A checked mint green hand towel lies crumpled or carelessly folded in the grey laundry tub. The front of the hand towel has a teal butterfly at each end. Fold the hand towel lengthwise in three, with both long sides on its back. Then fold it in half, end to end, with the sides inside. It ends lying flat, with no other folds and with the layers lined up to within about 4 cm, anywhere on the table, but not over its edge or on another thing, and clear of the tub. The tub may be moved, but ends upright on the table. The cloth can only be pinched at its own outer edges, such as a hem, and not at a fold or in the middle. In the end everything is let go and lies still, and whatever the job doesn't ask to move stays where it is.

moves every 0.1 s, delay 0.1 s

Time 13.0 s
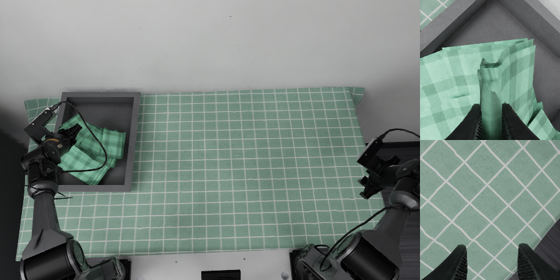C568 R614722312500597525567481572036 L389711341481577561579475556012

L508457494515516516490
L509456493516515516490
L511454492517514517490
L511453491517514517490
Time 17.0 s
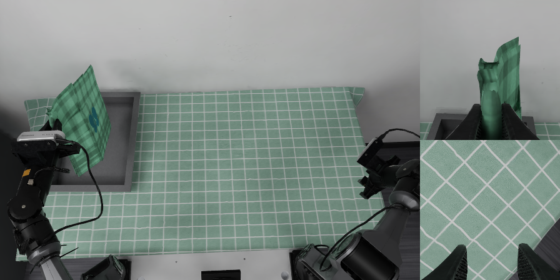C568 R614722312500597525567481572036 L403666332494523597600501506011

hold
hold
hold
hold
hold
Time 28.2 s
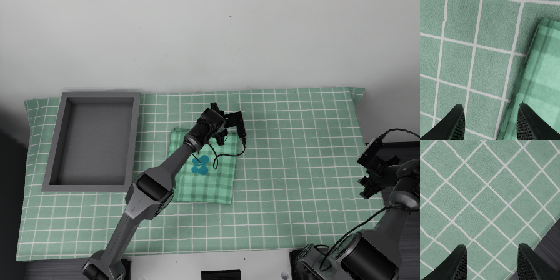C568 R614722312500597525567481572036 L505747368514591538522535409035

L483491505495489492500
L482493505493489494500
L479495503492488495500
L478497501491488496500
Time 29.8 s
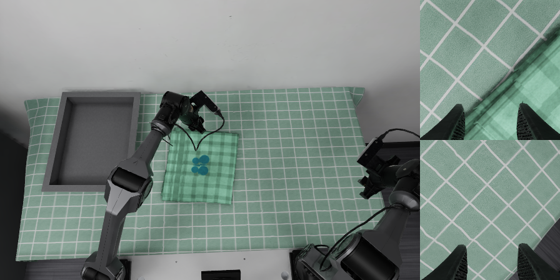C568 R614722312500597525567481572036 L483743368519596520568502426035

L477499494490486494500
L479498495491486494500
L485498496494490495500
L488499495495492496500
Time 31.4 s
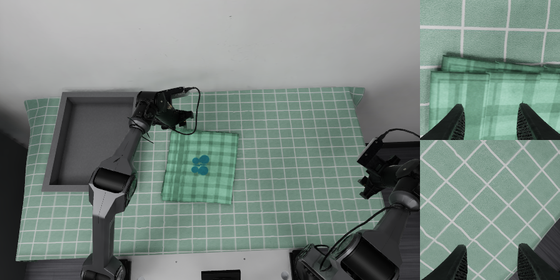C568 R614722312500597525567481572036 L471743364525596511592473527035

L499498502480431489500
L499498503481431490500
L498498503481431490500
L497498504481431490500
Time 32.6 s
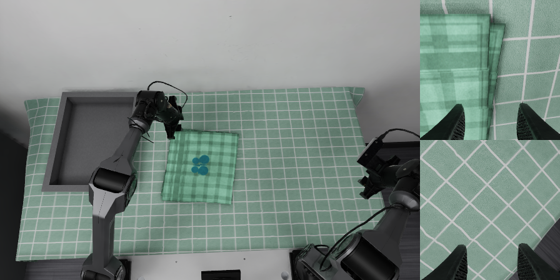C568 R614722312500597525567481572036 L471742364527596512501487599035

hold
L499502499
L499502499
L499502499
L499502499
hold
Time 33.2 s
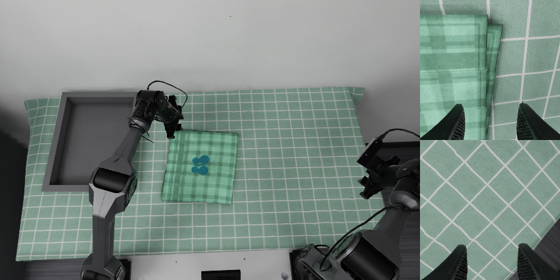C568 R614722312500597525567481572036 L471742364527596512501487599035

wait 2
L497514498498501504500
L495524497497502508500
L494530497497502510500
L497527497497502509495
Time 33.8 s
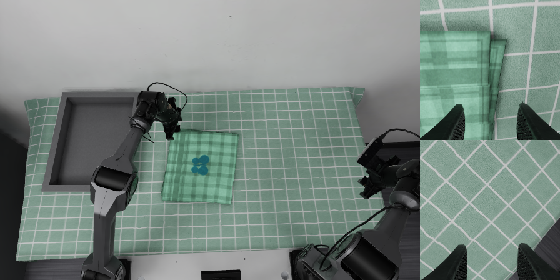C568 R614722312500597525567481572036 L468748364520597509503490599035

L501521497498502507495
L502516498499501505500
L502512499499501504500
L503507500
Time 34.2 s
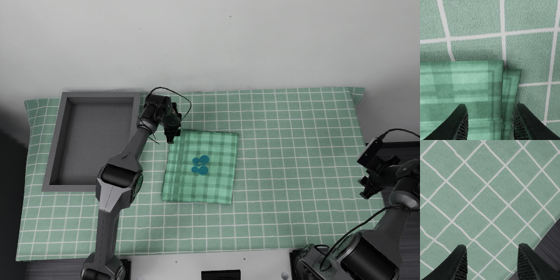C568 R614722312500597525567481572036 L467755363513599506505493600030

L504506500
L504506499500501502500
L505507499
L505508500500501502500
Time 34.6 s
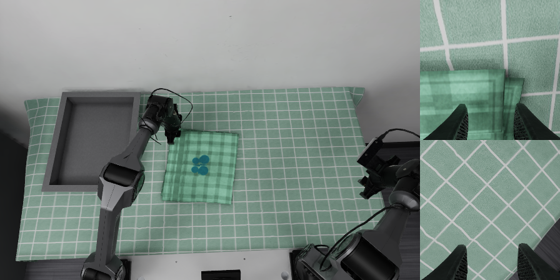C568 R614722312500597525567481572036 L467757363511599505505494600030

L505507500
L504504500500500501470
L504501500500500500470
L504500500500500500485
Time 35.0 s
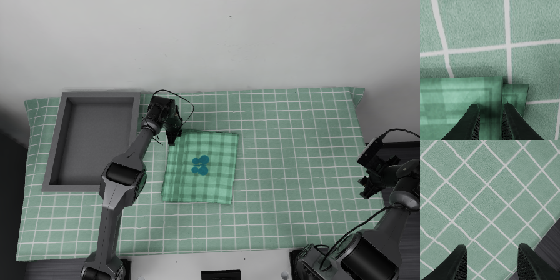C568 R614722312500597525567481572036 L467759363510599505505495600011

L505500500500501500490
L504500499500501500490
L503500498500501500490
L502500498
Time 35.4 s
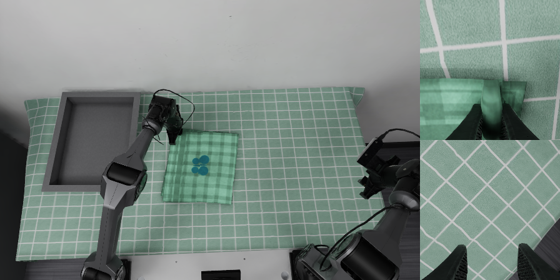C568 R614722312500597525567481572036 L468759364510599505506494600011

hold
hold
hold
hold
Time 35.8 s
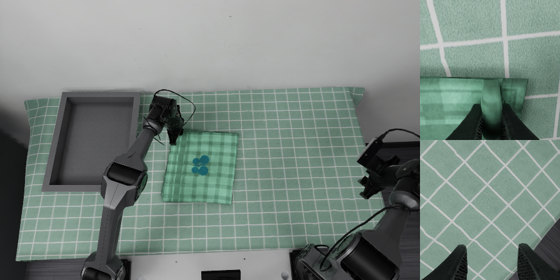C568 R614722312500597525567481572036 L468759363510599505506494600011

hold
L500486500504507501490
L500473501509514503490
L500462502513519503490
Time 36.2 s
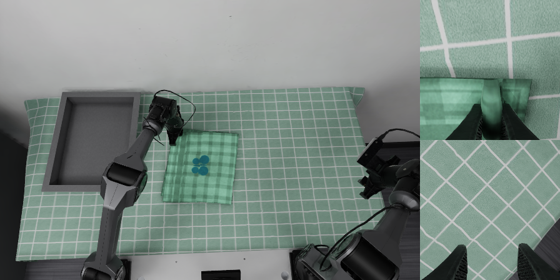C568 R614722312500597525567481572036 L468757362509599506511493599011

L501458504514521503490
L500458505515521503490
L499458505515522504490
L498458502516521504490
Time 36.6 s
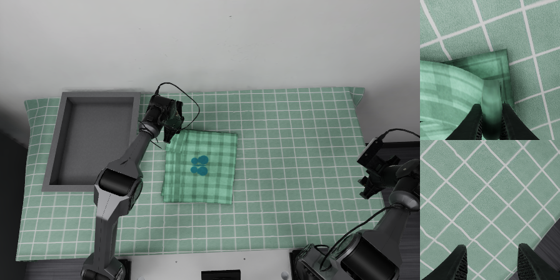C568 R614722312500597525567481572036 L468744362508598517534481592011

L497458500517521503490
L496457499517521503490
L495456499518521503490
L494455498518521503490
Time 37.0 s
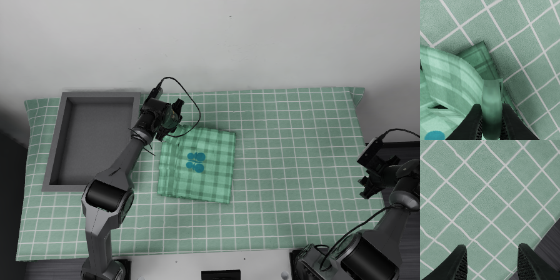C568 R614722312500597525567481572036 L467731360510595530555469578011

L494455498518520503490
L493455499518520503490
L493455499518520503490
L492454498519519503490
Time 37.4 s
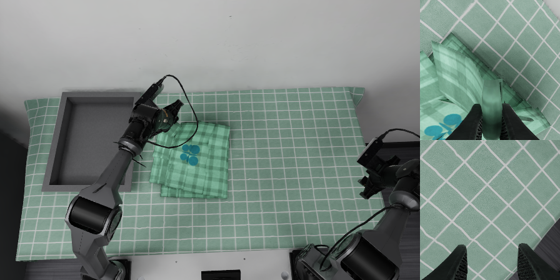C568 R614722312500597525567481572036 L465717358514589543573461556011

L492453497519518503490
L492450495519517504490
L491449494520517505490
L491447493520516506490
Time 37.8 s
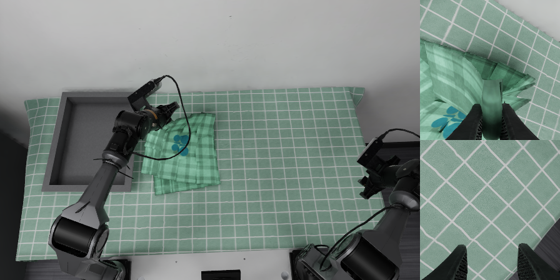C568 R614722312500597525567481572036 L463703355519582554585458532011

L490447493521516506490
L490446493521515506490
L490446493521515507490
L491446492521515507490
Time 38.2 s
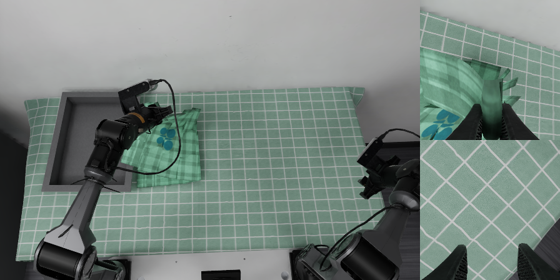C568 R614722312500597525567481572036 L460688351524572565592462508011

L490445492521515507490
L490442490522514507490
L489439489523514507490
L488434486524512507490
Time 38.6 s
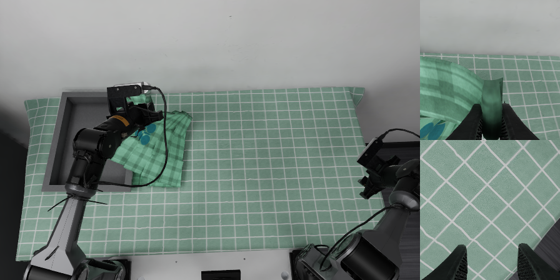C568 R614722312500597525567481572036 L457672347529561574595472485011

L487432484524511508490
L486432482523510508490
L486432482523510508490
L487431481523509506490
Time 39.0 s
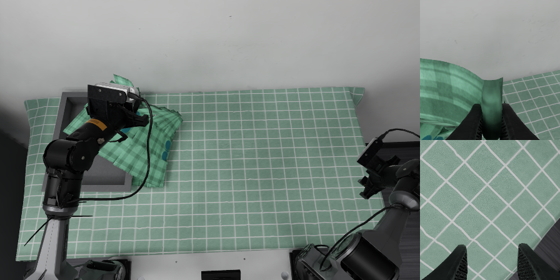C568 R614722312500597525567481572036 L452652342533546582594488468011

L488430480522507505490
L488427480521505500490
L487425480519503497490
L485429480517501495490
